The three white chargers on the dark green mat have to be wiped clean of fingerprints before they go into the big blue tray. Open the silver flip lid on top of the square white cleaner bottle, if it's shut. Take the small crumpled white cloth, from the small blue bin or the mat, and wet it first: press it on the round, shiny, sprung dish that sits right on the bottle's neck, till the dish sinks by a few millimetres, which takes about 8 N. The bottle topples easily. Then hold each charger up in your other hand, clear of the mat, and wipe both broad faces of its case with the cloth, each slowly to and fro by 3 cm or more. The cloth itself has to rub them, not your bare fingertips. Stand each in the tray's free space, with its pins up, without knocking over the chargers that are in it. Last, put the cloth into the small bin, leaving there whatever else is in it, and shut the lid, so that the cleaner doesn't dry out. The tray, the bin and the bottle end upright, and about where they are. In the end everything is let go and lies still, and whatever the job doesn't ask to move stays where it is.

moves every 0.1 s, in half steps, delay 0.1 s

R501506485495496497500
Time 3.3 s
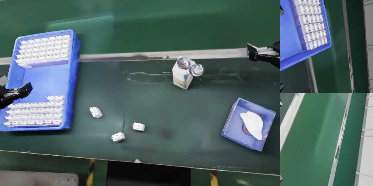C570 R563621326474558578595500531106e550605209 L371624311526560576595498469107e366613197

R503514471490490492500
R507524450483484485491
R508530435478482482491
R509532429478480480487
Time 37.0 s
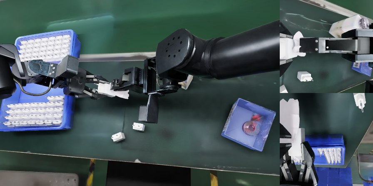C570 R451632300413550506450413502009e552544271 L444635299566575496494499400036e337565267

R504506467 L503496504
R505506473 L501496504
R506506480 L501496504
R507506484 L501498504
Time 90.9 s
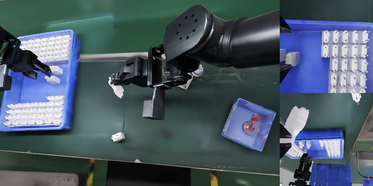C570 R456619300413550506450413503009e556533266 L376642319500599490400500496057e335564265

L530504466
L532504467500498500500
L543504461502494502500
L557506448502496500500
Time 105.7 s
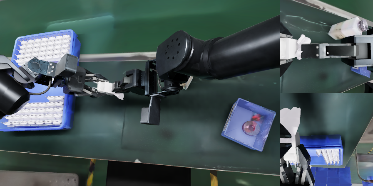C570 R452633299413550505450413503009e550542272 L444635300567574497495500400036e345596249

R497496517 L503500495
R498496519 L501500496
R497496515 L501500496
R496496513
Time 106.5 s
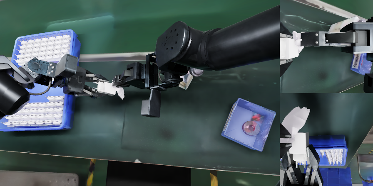C570 R452633304414550505450413503009e548542274 L444635299567574496495500400036e345596249

R495496507
R497496505
R496496503
R496496503
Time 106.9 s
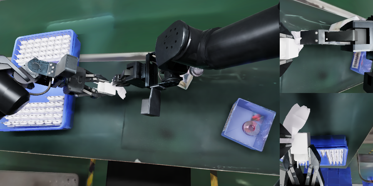C570 R452633304414550505450413503009e548542274 L444635299567574496495500400036e345596249

R496496503
R496496503
R498496502
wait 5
R510490498
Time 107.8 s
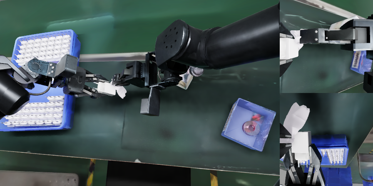C570 R452633305413550505450413503009e548541274 L444635299567574496494500400036e345596249

R520480498
R526478497 L500502502531534500490
R531484494 L495504505561566498490
R524492487 L487510505569574499490
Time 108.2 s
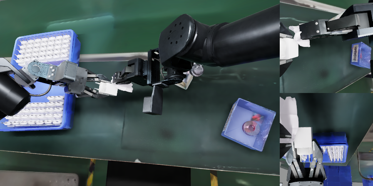C570 R454629305413549505451413503009e551539272 L446634298568573495476516404036e343593250

R517498484 L485512507569574501490
R511502482 L485510509569574501490
R509506482 L488506512571572498490
R507506482 L489504516571572496490
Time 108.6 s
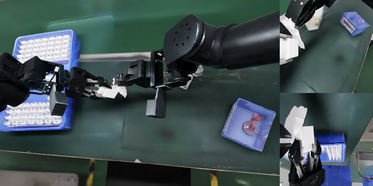C570 R456627302413549505451413503009e553538270 L445634297567574495433558453036e339587252

R507506482 L491502514569572497490e519494533
R507506482 L493500518571572496490e523498534
R507508482 L498496519571572496490
R505510485 L498494519571572496490
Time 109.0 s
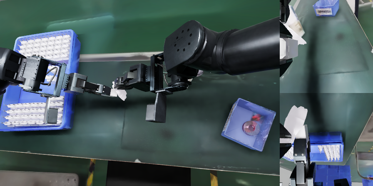C570 R456627299413549505451413503009e554538269 L444636297567574495430565528036e342585258

R504510487 L501490516566568495490
R504510491 L500488510540542496490
R498516490 L502488508538540497490
R500516492 L498496511534534497490
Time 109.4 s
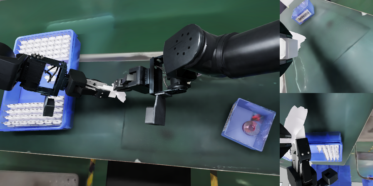C570 R455627298413549506451413503009e555538269 L444636298567574495455546577036e343584262

R494518489 L501494504540542496490
R497514493 L499496506534534497490
R493518493 L499496496542548498490
R489522496 L499496506564568496490
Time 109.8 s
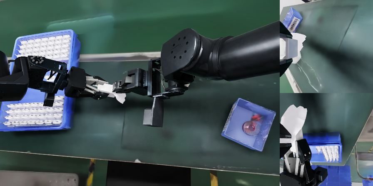C570 R454629297413549506451413503009e554539270 L445635299567574496481523596036e340580261

R489522494 L495500497540546498490
R491522494 L497500493510514500490
R493516497 L499496504
R498514498 L501494506
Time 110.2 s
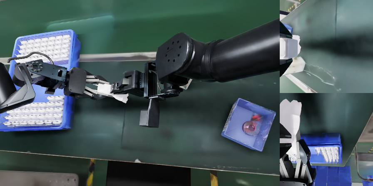C570 R451632297413549506451413503009e551541272 L444636298566575496506501600036e337577260

R501510506 L503492506
R505508513 L505492505
R506508521 L505492503
R507510525 L504494501
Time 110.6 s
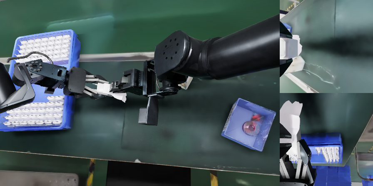C570 R450632299413549505452413503009e550542273 L443636299566575497505500600036e337577260

R508510531 L504494497
R508508531 L506496497
R505506526 L506496497
R507504523 L504498497
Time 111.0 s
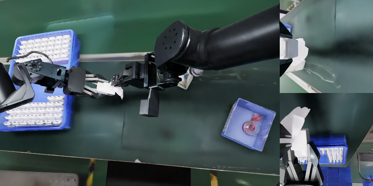C570 R451632304413549505451413503009e548542274 L443635300566575497505499600036e337576260

R505504515 L504498497
R504504509
R501504496
R502506487 L496502503
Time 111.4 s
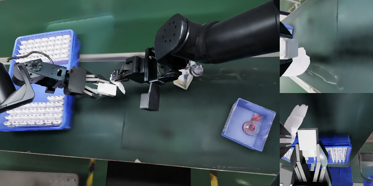C570 R451632308413549506451413503009e547541275 L445635299567574496506500600036e337577260

R500508478 L494504503
R500510469 L495504505
R502510459 L497502505
R502510449 L497502507
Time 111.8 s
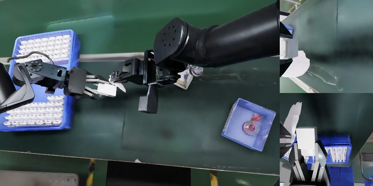C570 R451632307413549508451413502009e548541274 L445635298567574495507500600036e337577260

R501510441495496497492 L497500507
R498510437496496499492 L498498511
R498508437494496499492 L500496512
R500508437492494500492 L500494512
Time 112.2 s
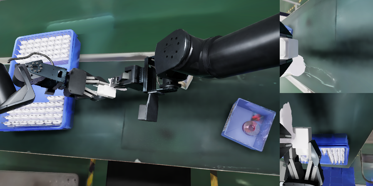C570 R451632302414549510451413501009e551541272 L444636297566575494507502600036e337577260

R502508449494494499492 L502492512
R507506474 L503494506
R505508485 L503494506
R503510495 L502496502
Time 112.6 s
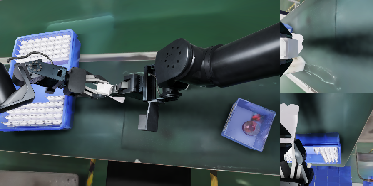C570 R450631295413549507451413502009e552541271 L444635299567575496506500600036e337577260

R503510507
R503512516
R505512524
R507512525 L503498495
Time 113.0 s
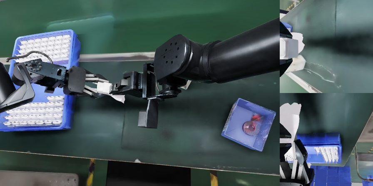C570 R450632297413549505451413502009e551541272 L444635300566575497505499600036e337576260

R508510519 L503498493
R510510518 L503498493
R507510515 L503498493
R507510517 L503500493
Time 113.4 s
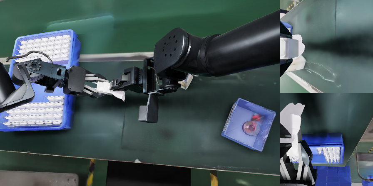C570 R450632301413549505451413502009e549541273 L444635300567575497505499600037e337576260

R502506510 L503500495
R502506510
R502504510
R504504511
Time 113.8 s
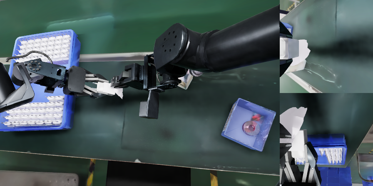C570 R451633303413550505451413503009e548541274 L444635299567574497506499600036e337576260

R504504511
R503504507
R502504502
R502504500
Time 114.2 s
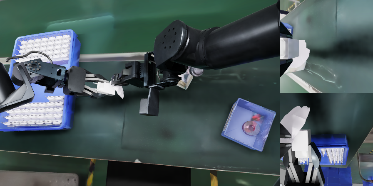C570 R451633305413550506450413502009e548541274 L444635299567574497506499600036e337576260

R502504500
R502504500
R502504500
R502504500
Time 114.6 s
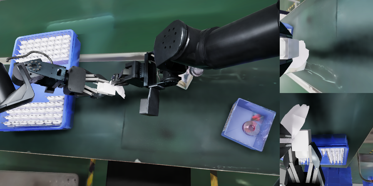C570 R451633305413550506450413502009e548541274 L444635299567574497506499600036e337576260

hold
hold
hold
hold
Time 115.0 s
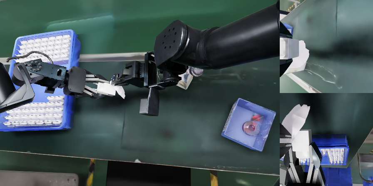C570 R451633305413550506450413503009e548541274 L444635299567574496506500600036e337576260

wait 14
R511486486 L478496504498496502490
R525472471 L458494506496494503490
R548472474493514495492 L440498516496482509490
R564480483486528492492 L435506521491470514490
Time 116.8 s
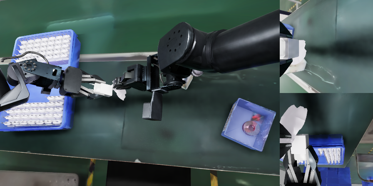C570 R455631301414551506449414505009e552539271 L440633299567575497503502600036e335574259

R543486492491518496492 L458506514494480509490
R544490496491518496492 L456508515494480509490
R556492493484528493492 L442510515491470514490
R568494491482534491492 L431510522489464516490
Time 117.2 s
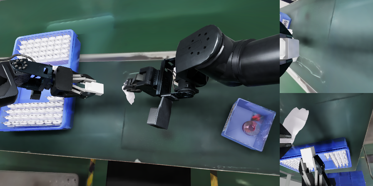C570 R465630298419557514447418522009e561536262 L432634301562579502486508599036e332572256

R568490491484532491492 L432508519489466516490
R568490493484532491492 L431508522489466516490
R566490493484534491492 L433508521489466516490
R566490493484534491492 L431508522489464516490
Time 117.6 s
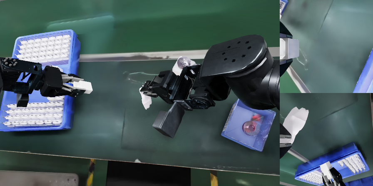C570 R479630295429566523448428545009e571535248 L420635303552585509462514591036e330570255

R564488492484532493492 L430508520489464514490
R564488494484532493492 L429508520489466516490
R564488494484534493492 L430510520489466516490
R560486496486534492492e523618347 L432508519489466514490
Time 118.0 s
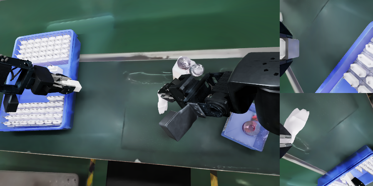C570 R492630292439574527453439564009e577537233 L410635305543590512442516580036e329569254

R557482499489534494492 L430508518487466515490
R550478507490536500492 L428508518487464517490
R558482503489538498492e479558423 L428506518489464516490
R564492492484534493492 L430508516489466516490
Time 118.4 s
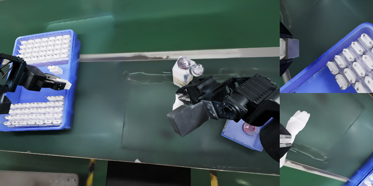C570 R507629290454583531468452582009e578564202 L398636309529595513421516559036e329568254

R562496484482532491492 L430508516489466514490
R563496488484532491492 L432508515487466515490
R563496488484532491492 L429508514487466517490
R565496487484532491492 L432506515489466514490
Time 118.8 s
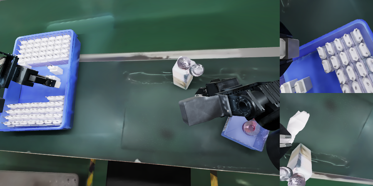C570 R521629286468590528486466593009e575567195 L386637311517598510408513537036e328566254

R563494488484532491492 L431506513489466514490
R563494488484532491492 L429508514489466516490
R563494490484532491492 L431508511487466517490
R559496491484530491492 L443532509490474512490
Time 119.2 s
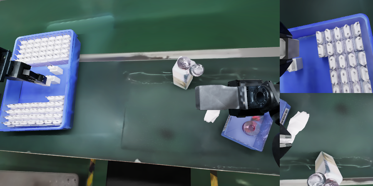C570 R535629283480596521507480598009e575567193 L374638314506600504401505513036e328565254

R553496492486526491492 L455558509494480509490
R540494496490518492492 L467556500493486507490
R540494498493518493492 L481560496494494503490
R544494497491520494492 L487566496
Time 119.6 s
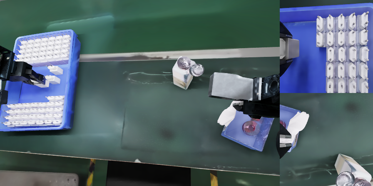C570 R545629280489599513523490597009e576565195 L368647316501600501400501501036e330568255

R542494498491520494492 L488564492
R525494501495510495492 L489538494
R522496500495510495492 L489526494
R530496496493514495492 L487524498
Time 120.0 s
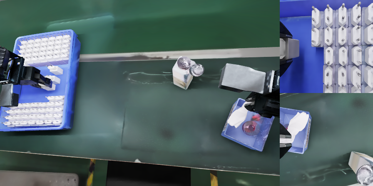C570 R552629279494600507534495594009e577563197 L368656315502600500400502501036e332571256

R530496498495514495492 L489526496
R524496499495512497492 L489522496
R516496501497508496492 L489516494
R515496501497506496492 L487514496
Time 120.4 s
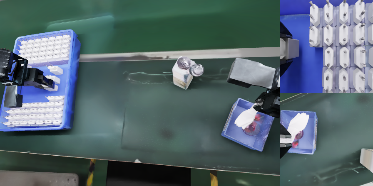C570 R557629278498600503542498591009e578562199 L368660315502600500400502500036e333573257

R513496502498506498492 L487516496
R513498502498506498492 L487516496
R510498500498506498492 L487516496
R510498500 L487516496
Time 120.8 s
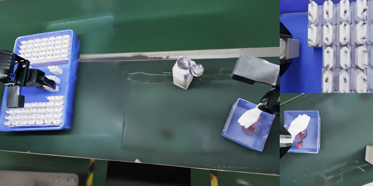C570 R560628277500600500546500589009e578561201 L368662316502600500400502500036e333574257

R506498501 L489512494
R502498502 L489508494
L487508496
L487506496
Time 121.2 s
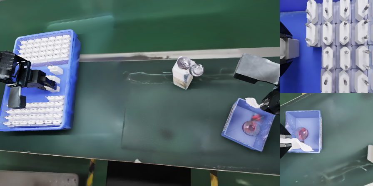C570 R561628277500600500546500589009e578560201 L368664315502600500400502500036e333574257

L487506496
L489504496
L489504496
L487504496
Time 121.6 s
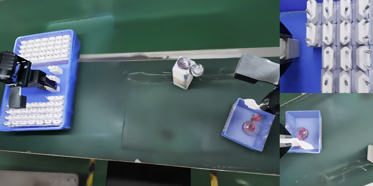C570 R561628277500600500546500589009e578560201 L368664316502600500400502500036e334574257

L487504496
L491502496
L495502497
L496500499
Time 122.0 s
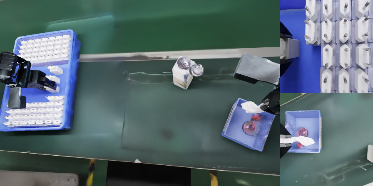C570 R561628277500600500546500589009e578560201 L367664315501600500400501500036e334574257

hold
hold
hold
hold
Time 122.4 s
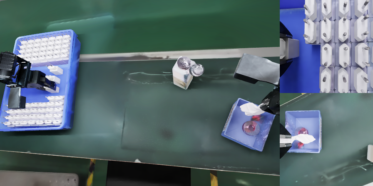C570 R561628277500600500546500589009e578560201 L367664315501600499400501500036e333574257

hold
hold
hold
hold
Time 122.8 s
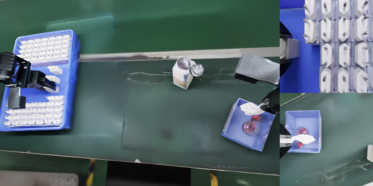C570 R561628277500600500546500589009e578560201 L366664315501600499400501500036e333574257

hold
hold
hold
hold
